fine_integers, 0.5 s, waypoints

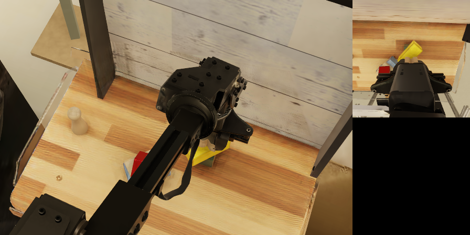R 331 -18 100, 1 0 -100, 2 -100 0, 24. Camera 61 -79 771, 38 15 -91, 37 -93 0
33094,-1770,10023,31406,332,196,2405

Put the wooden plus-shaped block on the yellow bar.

33560,-1370,8902,31279,481,240,1338
